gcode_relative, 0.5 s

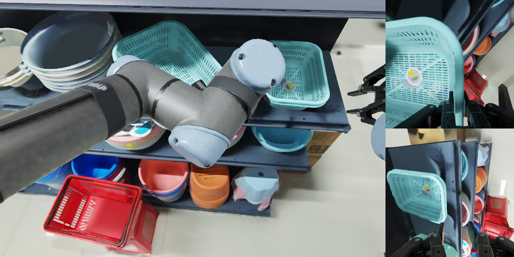R 470 -363 250, 44 31 -85, -90 8 -43, 42. L 443 5 219, 35 28 -89, -70 -56 -45, 17. Camera 74 -18 744, 52 7 -85, 8 -100 -4

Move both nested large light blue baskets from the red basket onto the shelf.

T1 G91 G1 X0.0 Y0.0 Z0.0 A0.0 B0.0 C0.0 S42.1
T2 G91 G1 X74.7 Y-25.9 Z-40.2 A-0.9 B2.3 C-29.7 S0.0
